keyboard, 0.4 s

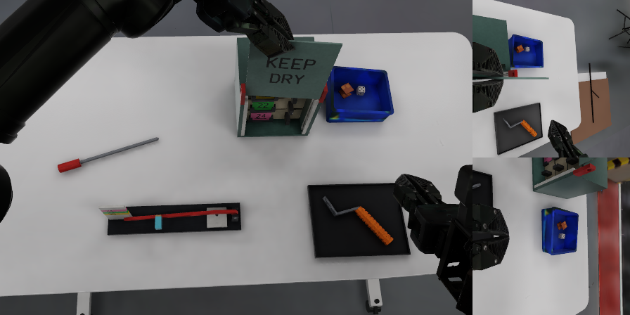R 323 704 252, -3 65 76, 100 0 4, 0. L 98 536 406, 68 73 -2, -4 2 -100, 3. Camera 858, 3 92 38, 100 -4 0

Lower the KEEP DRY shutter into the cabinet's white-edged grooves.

L> d2 f8 w4 q5 x3
